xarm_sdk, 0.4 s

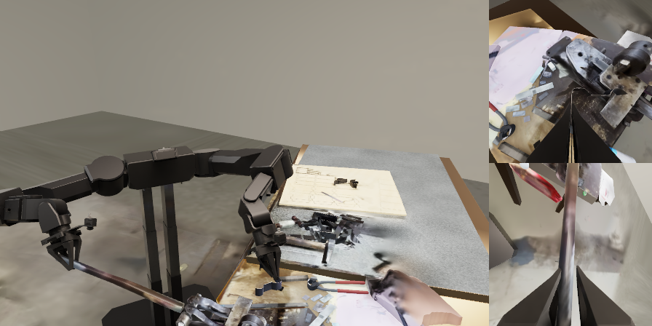R 514 -356 180, 59 16 -79, 75 -46 47, 21. L 764 154 145, 66 1 -75, 4 -100 2, 2. Base. Camera 1503 -309 799, -84 42 -34, 44 90 0
right.set_servo_cartesian([513.9, -356.4, 180.3, 149.4, -23.0, 71.6])
right.set_gripper_position(179)
left.set_servo_cartesian([764.4, 153.6, 145.1, 178.1, -41.1, 3.3])
left.set_gripper_position(16)
base.move(0.0, 0.0, 0.0)

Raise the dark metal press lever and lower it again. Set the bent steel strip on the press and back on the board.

right.set_servo_cartesian([513.0, -356.8, 167.2, 148.5, -24.9, 72.1])
right.set_gripper_position(0)
left.set_servo_cartesian([726.7, 256.4, 146.8, 179.5, -40.9, 9.6])
left.set_gripper_position(0)
base.move(0.0, 0.0, -0.1)
